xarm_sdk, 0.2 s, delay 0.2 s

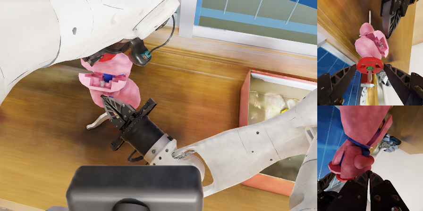R 343 107 268, 66 73 18, -58 65 -50, 0. L 423 108 358, 33 39 -86, -76 65 0, 68. Camera 0 -25 854, 49 2 -87, 2 -100 -1
right.set_servo_cartesian([343.1, 107.3, 268.4, -70.2, 58.1, -25.1])
right.set_gripper_position(0)
left.set_servo_cartesian([423.4, 107.7, 358.2, -179.8, 30.9, -130.1])
left.set_gripper_position(698)

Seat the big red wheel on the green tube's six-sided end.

right.set_servo_cartesian([350.7, 105.5, 270.2, -70.9, 57.9, -25.7])
left.set_servo_cartesian([423.4, 107.6, 358.2, -179.7, 30.8, -130.0])
left.set_gripper_position(274)
